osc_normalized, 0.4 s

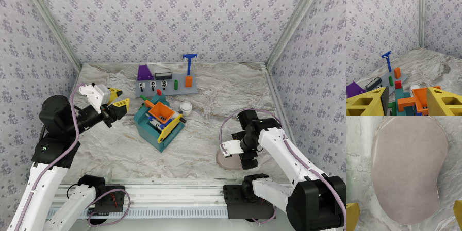R 153 -284 77, 0 0 -100, 99 15 0, 93. L 239 160 369, 68 -72 -12, -73 -68 -6, 36. Camera -112 -3 855, 50 1 -86, 0 -100 -1

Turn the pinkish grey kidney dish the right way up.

[-0.006, -0.003, -0.003, -0.003, 0.010, 0.002, -0.99, -0.089, 0.005, 0.045, -0.016, -0.033, -0.068, 0.22]
